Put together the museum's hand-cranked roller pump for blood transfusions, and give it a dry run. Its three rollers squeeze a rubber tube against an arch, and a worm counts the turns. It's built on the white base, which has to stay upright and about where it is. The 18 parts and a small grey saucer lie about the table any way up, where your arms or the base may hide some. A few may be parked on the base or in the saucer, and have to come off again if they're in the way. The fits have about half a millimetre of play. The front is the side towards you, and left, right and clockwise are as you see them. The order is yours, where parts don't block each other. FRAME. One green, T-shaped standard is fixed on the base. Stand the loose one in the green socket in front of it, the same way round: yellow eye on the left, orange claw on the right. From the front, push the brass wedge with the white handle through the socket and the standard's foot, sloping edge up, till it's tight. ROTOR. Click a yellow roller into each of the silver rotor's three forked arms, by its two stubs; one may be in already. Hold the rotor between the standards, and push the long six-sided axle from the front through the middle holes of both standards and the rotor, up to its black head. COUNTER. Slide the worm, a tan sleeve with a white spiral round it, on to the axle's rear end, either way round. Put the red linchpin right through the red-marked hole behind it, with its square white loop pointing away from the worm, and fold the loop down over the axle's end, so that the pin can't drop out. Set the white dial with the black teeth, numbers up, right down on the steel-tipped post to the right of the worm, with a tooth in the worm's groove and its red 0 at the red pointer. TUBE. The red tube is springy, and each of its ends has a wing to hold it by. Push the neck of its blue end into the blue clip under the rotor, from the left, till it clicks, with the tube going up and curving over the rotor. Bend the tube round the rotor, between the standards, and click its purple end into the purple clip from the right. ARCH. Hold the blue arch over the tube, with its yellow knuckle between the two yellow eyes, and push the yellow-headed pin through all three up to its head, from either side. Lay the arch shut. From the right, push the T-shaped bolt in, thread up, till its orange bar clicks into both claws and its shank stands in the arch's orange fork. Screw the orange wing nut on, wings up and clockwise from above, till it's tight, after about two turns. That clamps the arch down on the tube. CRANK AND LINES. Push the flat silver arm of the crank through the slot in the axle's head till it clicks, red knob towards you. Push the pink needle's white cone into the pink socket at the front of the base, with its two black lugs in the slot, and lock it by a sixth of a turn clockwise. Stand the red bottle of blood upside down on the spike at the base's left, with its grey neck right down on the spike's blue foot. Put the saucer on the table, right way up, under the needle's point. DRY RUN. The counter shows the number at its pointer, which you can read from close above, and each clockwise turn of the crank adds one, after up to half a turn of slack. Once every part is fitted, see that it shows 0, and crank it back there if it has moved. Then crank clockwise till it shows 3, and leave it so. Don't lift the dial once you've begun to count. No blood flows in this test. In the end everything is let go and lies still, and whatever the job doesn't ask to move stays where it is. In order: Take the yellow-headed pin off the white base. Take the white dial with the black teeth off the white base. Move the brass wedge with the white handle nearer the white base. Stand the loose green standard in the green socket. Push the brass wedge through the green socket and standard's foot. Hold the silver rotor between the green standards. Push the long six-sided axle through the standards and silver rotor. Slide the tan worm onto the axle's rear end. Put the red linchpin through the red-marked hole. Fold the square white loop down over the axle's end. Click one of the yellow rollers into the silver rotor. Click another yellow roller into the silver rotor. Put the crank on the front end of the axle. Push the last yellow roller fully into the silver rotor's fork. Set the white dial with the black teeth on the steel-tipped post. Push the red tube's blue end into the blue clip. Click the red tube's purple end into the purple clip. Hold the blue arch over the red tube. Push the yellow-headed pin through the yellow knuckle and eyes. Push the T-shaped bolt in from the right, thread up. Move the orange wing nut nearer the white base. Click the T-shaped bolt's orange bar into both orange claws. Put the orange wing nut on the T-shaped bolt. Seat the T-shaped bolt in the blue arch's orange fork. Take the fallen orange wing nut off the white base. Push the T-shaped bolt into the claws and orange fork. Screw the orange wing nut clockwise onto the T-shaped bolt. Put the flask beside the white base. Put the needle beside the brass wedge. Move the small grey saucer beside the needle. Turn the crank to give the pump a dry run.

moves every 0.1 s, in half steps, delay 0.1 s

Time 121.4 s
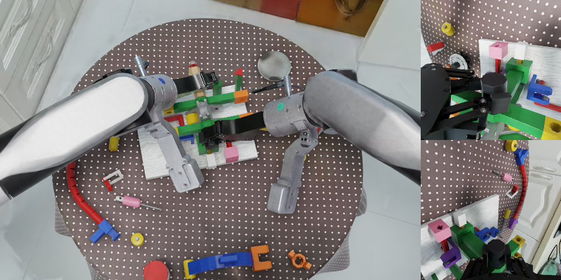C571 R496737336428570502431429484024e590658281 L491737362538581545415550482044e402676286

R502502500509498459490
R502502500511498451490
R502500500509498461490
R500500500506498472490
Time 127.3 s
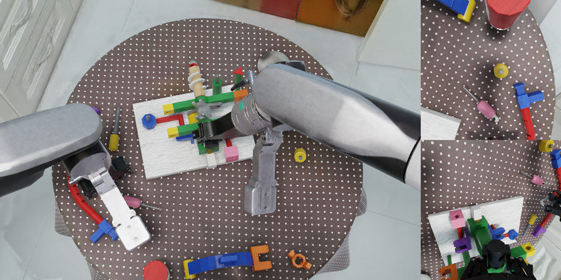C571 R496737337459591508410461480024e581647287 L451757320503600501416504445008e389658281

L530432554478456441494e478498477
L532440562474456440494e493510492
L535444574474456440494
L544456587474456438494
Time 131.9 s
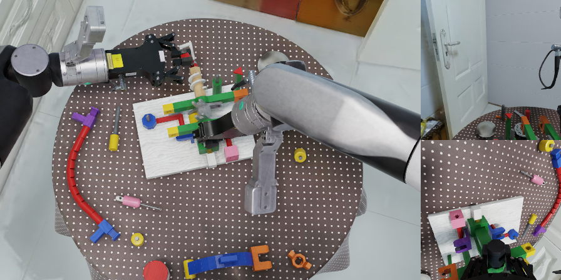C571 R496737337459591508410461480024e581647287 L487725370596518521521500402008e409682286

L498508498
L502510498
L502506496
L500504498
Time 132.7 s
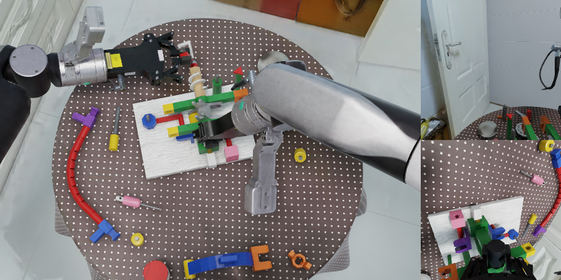C571 R496737337459591508410461480024e581647287 L487725371596518521522501402008e408682286

hold
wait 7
L500502498
L498504500498500498494
L500506500
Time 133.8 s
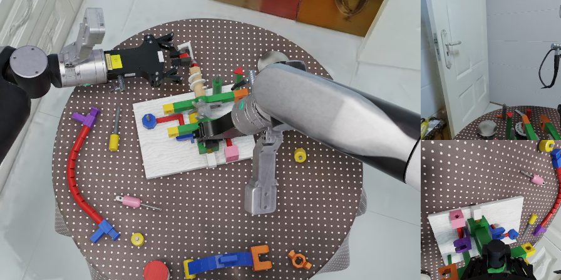C571 R496737337459591508410461480024e581647287 L487726370596519521521501402008e408682286

L502506502
L504506502
L502506502
L502510502
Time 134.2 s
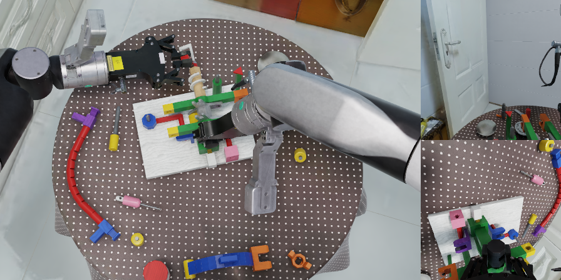C571 R496737337459591508410461480024e581647287 L487728370596518521521500402008e410683286

L502512502
L502512502
L502508502
L502508502
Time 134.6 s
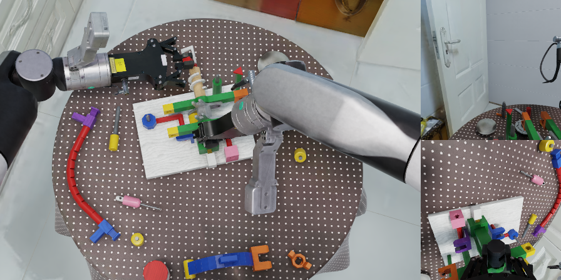C571 R496737337459591508410461480024e581647287 L488730370596518521521500402008e412684287

L500506502
L500500500
hold
hold
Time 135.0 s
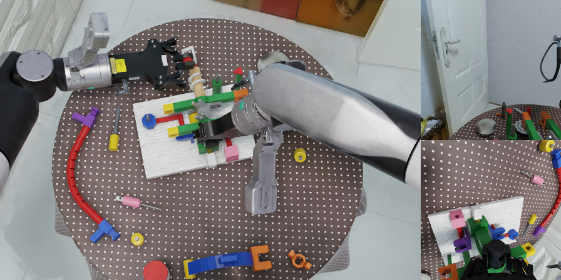C571 R496737337459591508410461479024e581647287 L488730370596518521521500402007e412684287

hold
hold
L500500500500502500515
L500500500500502500515
L500500502502500500512
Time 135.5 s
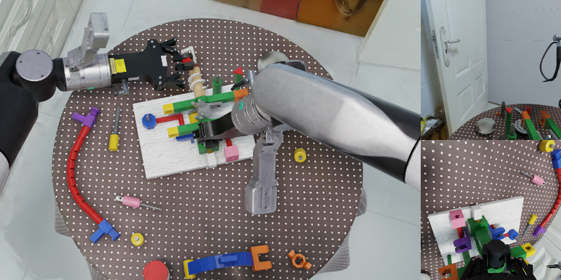C571 R496737337459591508410461479024e581647287 L488730370596518520521500402014e412684287

hold
hold
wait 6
L480496495
L459492491
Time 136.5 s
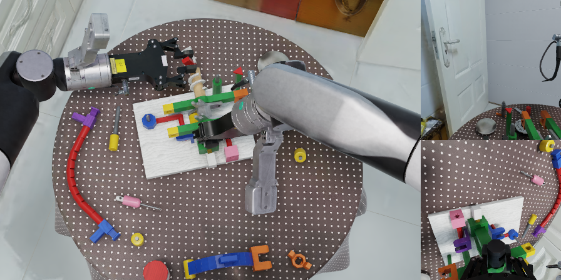C571 R496737337459591508410461479024e581647287 L488730370596518520521501402021e413684287

L443488490504504506500
L441486490511510511500
L464484498526522526488
L484488505539532542488
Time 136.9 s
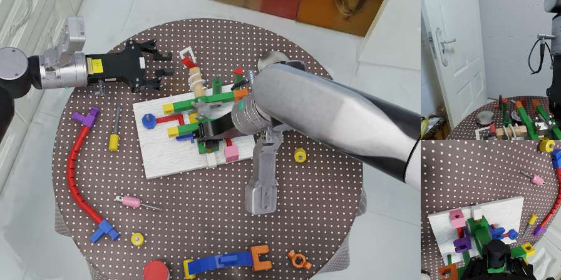C571 R496737337459591508410461479024e581647287 L479728368596521518517505402021e407682285

L505480508545540545492
L508478505545540545500
L513480509543540543500
L515480509543542543500
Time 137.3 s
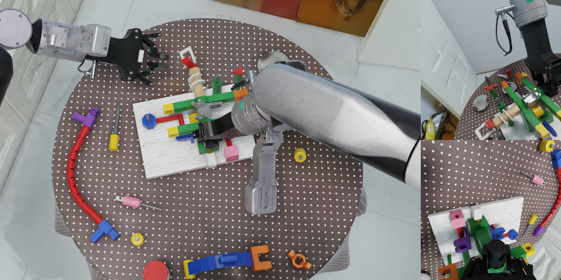C571 R496737337459591508410461479024e581647287 L477727368586551502480537409009e412671292

L517486519543542545500
L516488525545542543500
L520494531543542543500
L518500531541542545500
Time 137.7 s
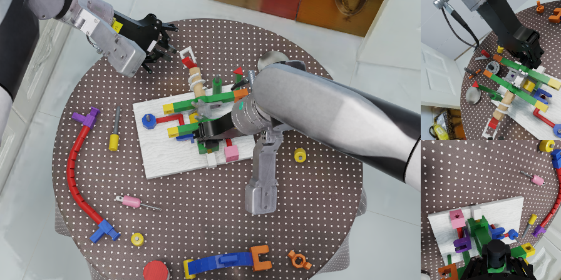C571 R496737337459591508410461479024e581647287 L479726372565576499442550436009e422661297

L526508524541542545500
L527516518541542547500
L522516507531532538500
L520510503520524525500
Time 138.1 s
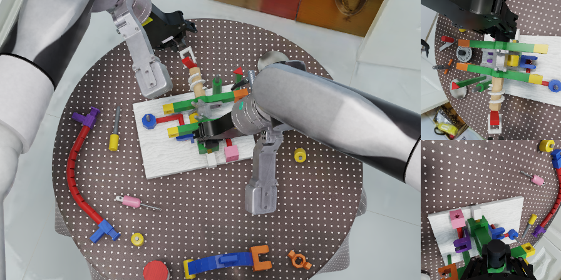C571 R496737337459591508410461479024e581647287 L483729377539592509413539470009e432654299

L506504502511512513500
L506500498502504504500
hold
hold
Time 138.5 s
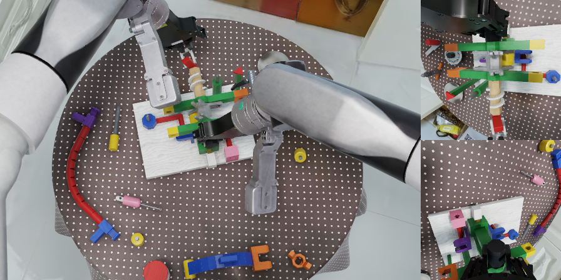C571 R496737337459591508410461479024e581647287 L485730377532594512408534480009e433651299

hold
hold
L496502498502498496500
L490506497501498490500
L486504499499498492500
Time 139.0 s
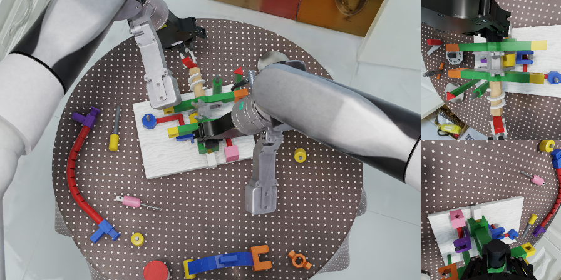C571 R496737337459591508410461479024e581647287 L485730377534593513409536479009e432651299

L492502501
hold
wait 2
L504504502
L506508504
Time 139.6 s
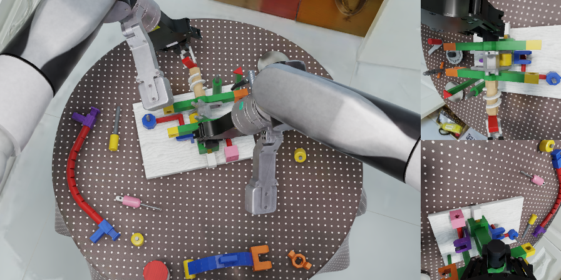C571 R496737337459591508410461479024e581647287 L483730377536593512410538479009e429651299

L506512502
L506512502
L506512502
L506512502
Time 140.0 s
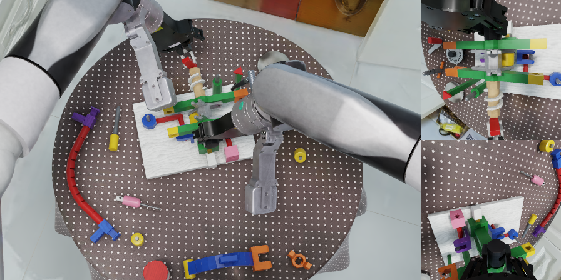C571 R496737337459591508410461479024e581647287 L485732377536592513410538478009e431653299

L506512500
L508514497
L508512495
L506512494502500502508
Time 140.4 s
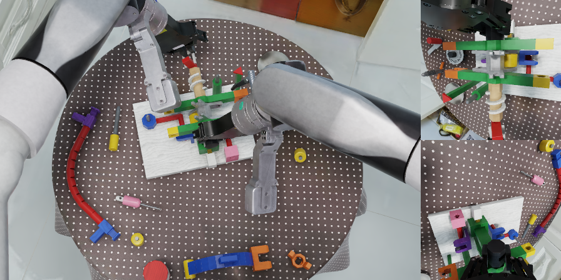C571 R496737337459591508410461479024e581647287 L486734377536592513410538478008e433654299

L505512492502500502508
L503510490500502502506
L503508490
L503508488
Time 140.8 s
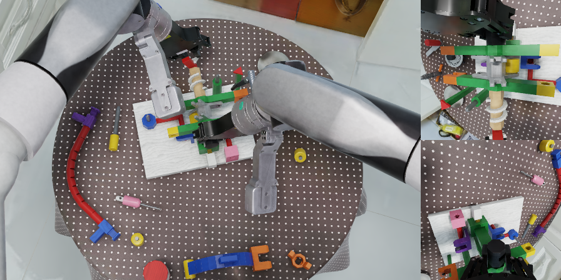C571 R496737337459591508410461479024e581647287 L487736376536592513410538479016e432654299

L503508488
L501504488
L501504486
L503504484
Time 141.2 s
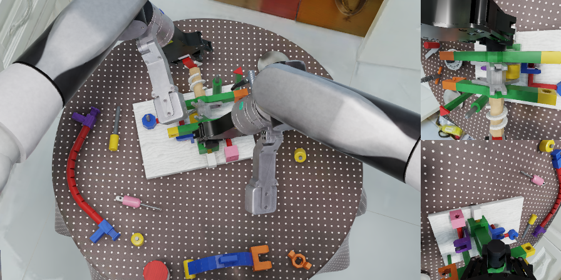C571 R496737337459591508410461479024e581647287 L488737374536592514410538479016e430653299

L501502490
L500500496
L502502496
L502502496
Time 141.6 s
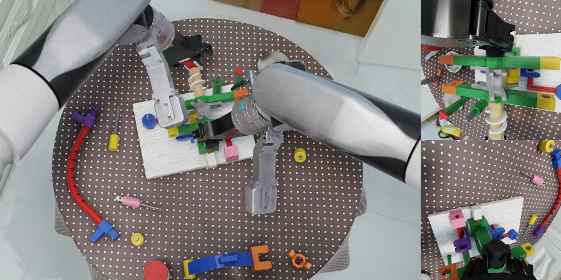C571 R496737337459591508410461479024e581647287 L488737373536592514410538479016e428653299

L502502496
L502502496
L502502496
L502502496
hold
L494486504
L487472511
L477448510
L470430506
L476448506
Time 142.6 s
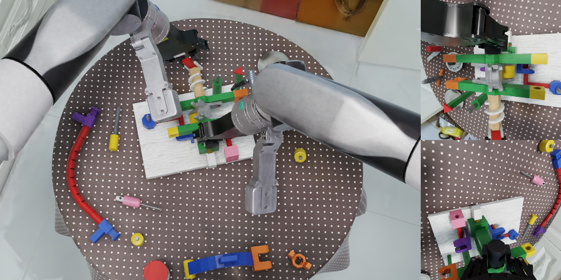C571 R496737337459591508410461479024e581647287 L487733373535593512409537480016e428651299

L490478507
L498496502
L498498504
L498498504
L498498504
L498498504
L498498504
L498498504
L498498504
L498498504
hold
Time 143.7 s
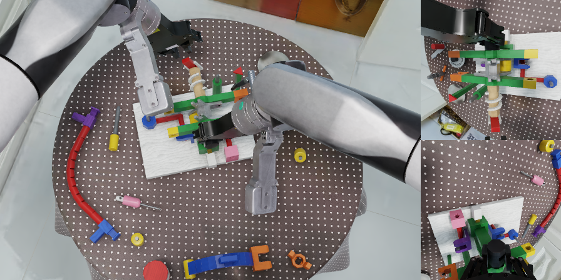C571 R496737337459591508410461479024e581647287 L484727374535593513410537480016e424647298

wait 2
R500500500500500500515
R500500500500500500515
R500500500500500500513
R504502500
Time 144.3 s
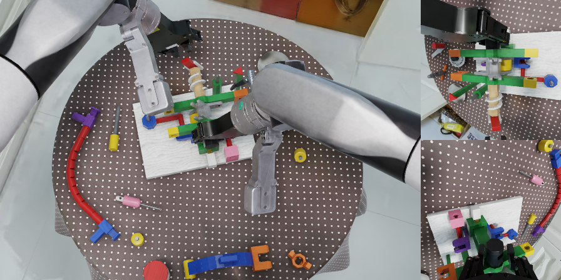C571 R496737337459591508410461479035e581646287 L484727374536593513410538479016e424647298

hold
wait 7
R510480497
R518460495
R522446499
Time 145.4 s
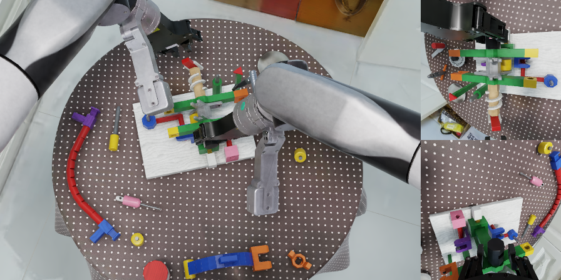C571 R497736336459591507410461479037e581646286 L484727374536593513410538479016e424647298

R522444501
R514466503
R504486504
hold
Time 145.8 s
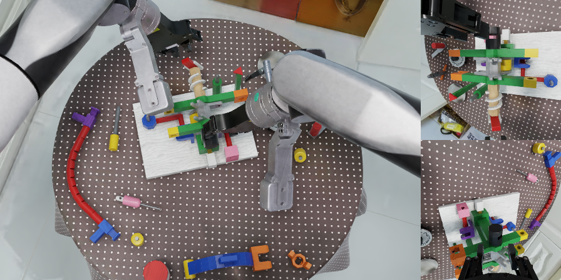C571 R501727336459591508410461479037e585641283 L484727374536593513410538479016e424647298

hold
hold
R512496493493518509500 L490484473489490493523
R523496488483534519500 L478468445479482485523
R541496487476550528500 L463452422471474480515
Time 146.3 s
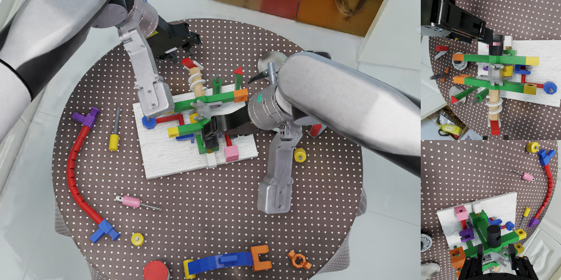C571 R502726335455589508411456488037e589642281 L483725370538592510412539473030e420646297

R549500481470560530500 L458446407466470478500
R555500478468562532500 L453462397462468476500
R553500478470562532500 L453480395462466474500
R553500480470562532500 L451508391460464475500
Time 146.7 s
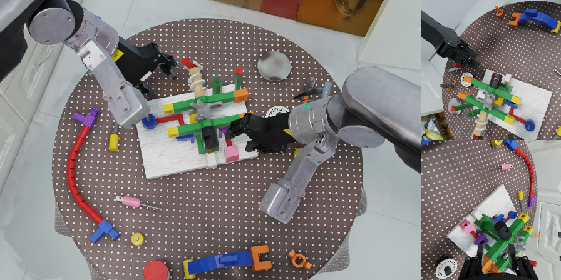C571 R510724331440579512428440534037e603646270 L475717350552585497429542444039e399643288

R551498477468562534500 L453522391460464475500
R553498478468562534500e558536412 L453544393460466475500
R553500478468562532500e550534408 L455556395460468477500
R551498479470564532500 L457572401462470478500
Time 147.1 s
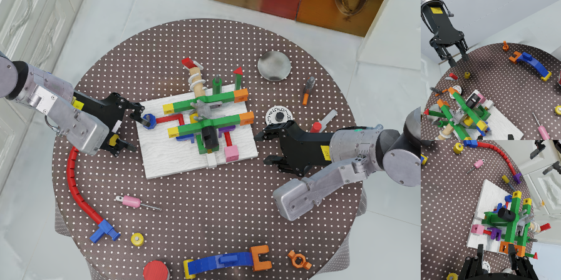C571 R520723328431567525468439573037e615651254 L466722329569572490454533418039e382649273

R551500477470562532500 L462578404464470478500e455544429
R553498476468562534500 L464588410467472480500e466544440
R555500478468562532500 L468592418471474482500
R553502476470562532500 L471598422471476484500
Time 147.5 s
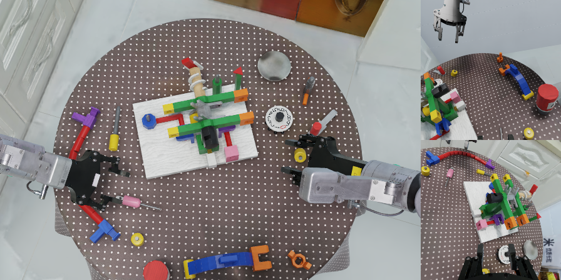C571 R528722324430558541512453588037e621655239 L459735314580559490474519405039e373656261

R551500477470562532500 L469602422471478484500
R552502474468562532500 L474582440477484487500
R552500474468562532500 L483562453484488493500
R541502479476546524500 L495530478492494497500
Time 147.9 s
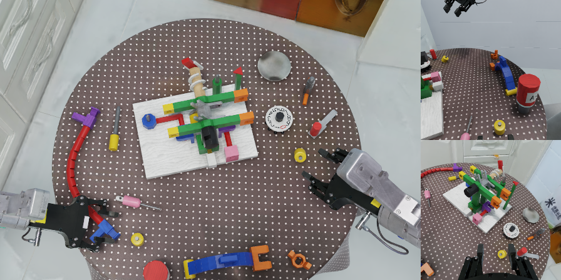C571 R539721321439553559560481578037e623655223 L454753300587548493490504401039e372663258

R529502484483532515500 L497512488
R516502493491516509500
R506504496
R502504498
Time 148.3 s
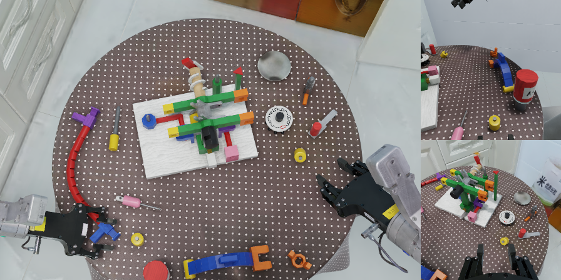C571 R545721318448554566579500562037e623654214 L453756298588547494493500400039e373664258

hold
hold
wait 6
L522510499
L538520497
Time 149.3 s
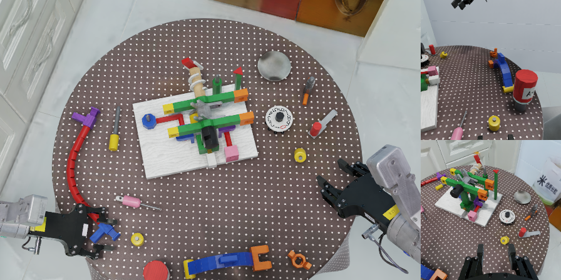C571 R545721317448554566579500562037e623654214 L453757298588546494493500400039e373665258

L536518494
L528514494
L526514496
L524512494
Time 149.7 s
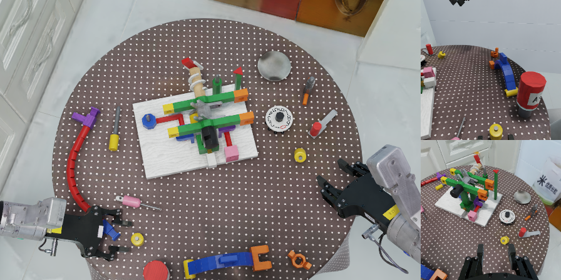C571 R545721317448554566579500562037e623654214 L460760297588546494493500400039e375667261

L518508495
L514508497
L514508497
L514508499
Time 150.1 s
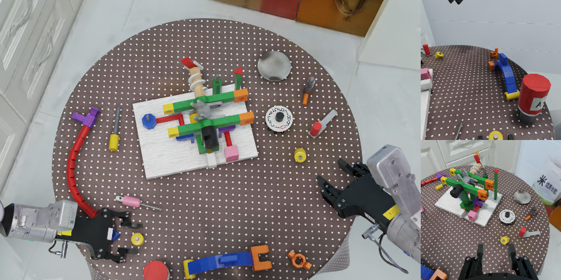C571 R545721317448554566579500562037e623654214 L463762297588546494493500400039e376669263

L512508499
L512508499
L506506500
L502502502500500500462
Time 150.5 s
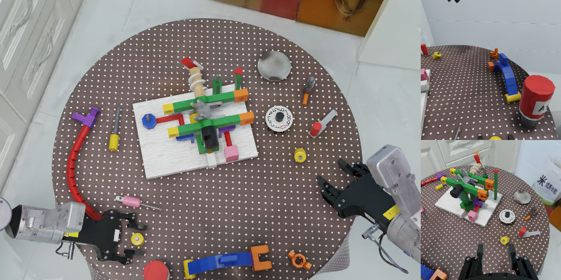C571 R545721317448554566579500562037e623654214 L466763296589546494493500400039e377670264

L500502502500500500462
L500500502500500500474
L500500500500500500480
L500500502500500500480
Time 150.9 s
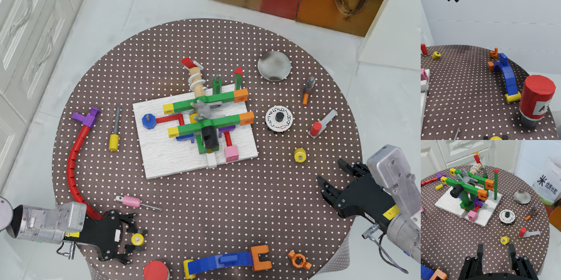C571 R545721317448554566579500562037e623654214 L466763296589546493492500400022e377669264

L500500502500500500479
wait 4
L500476502
L500452502502500502490
L512428527521508513490
L521418551536518526490
L535406576550524531490
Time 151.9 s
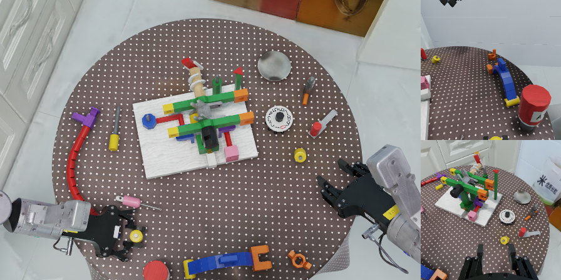C571 R545721317448554566579500562037e623654214 L467755298584554493488507401022e375664262

L537410580557528536490
L539418582557528536490
L541424579557530536490e523472539
L541434577557530538490e531474548
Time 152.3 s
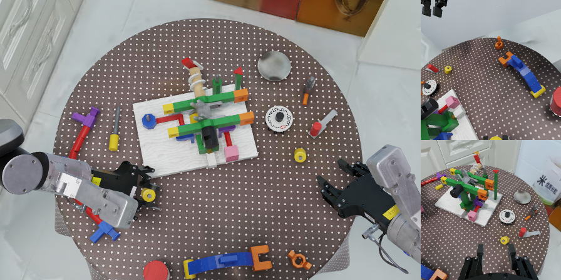C571 R545721317448554566579500562037e623654214 L472742312568573502467532411022e375655265

L545436575557530538490
L545444575555530538490
L543450575555530538490
L541460573555530540490
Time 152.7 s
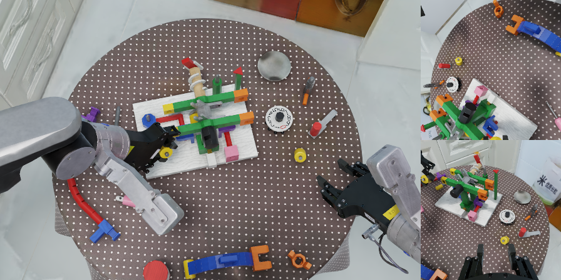C571 R545721317448554566579500562037e623654214 L479729331544586526435550442022e385648277

L541468571555530540490
L538482562546526535490
L534494552538522530490e561488538
L520506527519512517490e536504524
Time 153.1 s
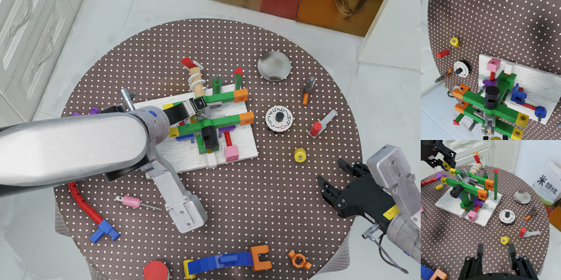C571 R545721317448554566579500562037e623654214 L487724345528582550414545475022e398642287

L512516505504502504490
L504510500
L502504500
hold
